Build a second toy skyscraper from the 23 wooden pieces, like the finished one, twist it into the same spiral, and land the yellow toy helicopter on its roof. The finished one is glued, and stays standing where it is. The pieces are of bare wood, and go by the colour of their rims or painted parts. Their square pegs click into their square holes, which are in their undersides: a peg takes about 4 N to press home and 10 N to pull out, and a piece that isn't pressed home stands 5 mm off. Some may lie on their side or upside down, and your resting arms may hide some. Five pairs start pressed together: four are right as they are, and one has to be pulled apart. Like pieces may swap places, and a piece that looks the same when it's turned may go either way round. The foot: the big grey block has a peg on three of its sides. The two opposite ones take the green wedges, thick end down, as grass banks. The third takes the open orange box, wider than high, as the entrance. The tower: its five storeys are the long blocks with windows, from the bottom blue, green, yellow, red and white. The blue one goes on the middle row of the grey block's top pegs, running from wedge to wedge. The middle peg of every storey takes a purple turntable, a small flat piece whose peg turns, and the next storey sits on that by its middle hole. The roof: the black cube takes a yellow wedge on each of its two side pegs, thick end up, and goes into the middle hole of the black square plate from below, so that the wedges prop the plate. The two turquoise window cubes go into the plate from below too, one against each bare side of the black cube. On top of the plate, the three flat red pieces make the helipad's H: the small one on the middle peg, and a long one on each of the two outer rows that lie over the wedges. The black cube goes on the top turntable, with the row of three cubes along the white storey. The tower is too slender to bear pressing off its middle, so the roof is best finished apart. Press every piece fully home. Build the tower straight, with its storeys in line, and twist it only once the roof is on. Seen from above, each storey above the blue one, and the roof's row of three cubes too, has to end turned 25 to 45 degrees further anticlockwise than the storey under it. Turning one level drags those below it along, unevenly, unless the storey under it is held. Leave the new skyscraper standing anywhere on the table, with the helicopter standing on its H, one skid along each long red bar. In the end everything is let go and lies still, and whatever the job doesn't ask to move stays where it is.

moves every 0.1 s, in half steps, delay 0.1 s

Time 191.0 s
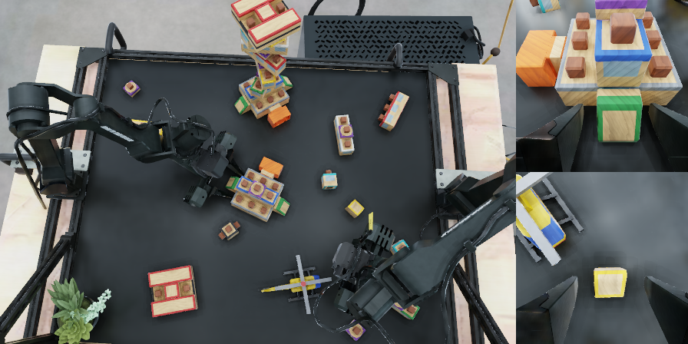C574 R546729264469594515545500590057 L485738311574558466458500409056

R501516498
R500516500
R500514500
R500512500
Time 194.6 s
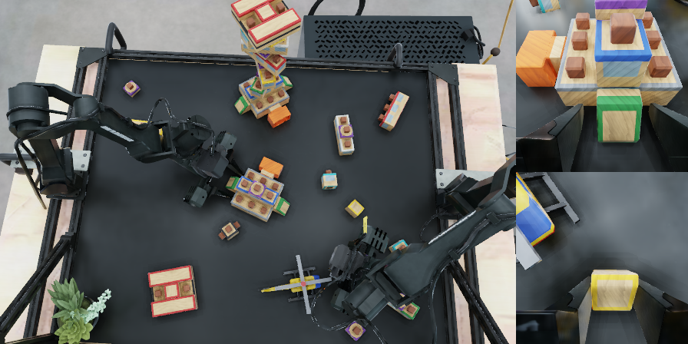C574 R546738264469594515544500590031 L484738311574558466458501409056

L486474507
L484476504
L486474505
L486476505
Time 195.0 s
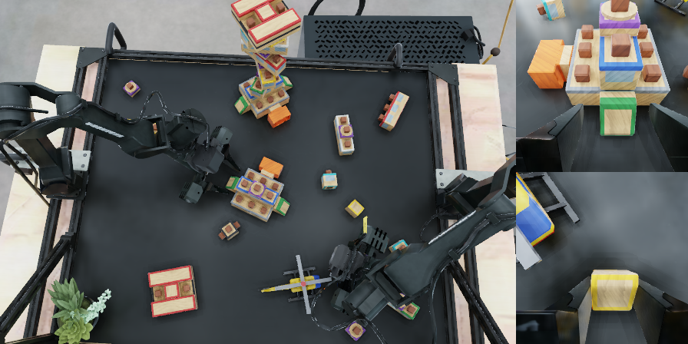C574 R546738264469594516544500590031 L482733312574558467459500409056

L486474505
L486474505
L486474505
L486474505
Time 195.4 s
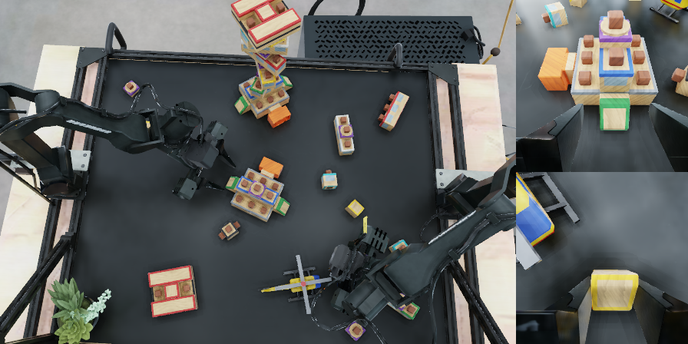C574 R546738264469594516544500590031 L480728313574558466459500409056

L486474505
L486474505
L493484504
L498494499
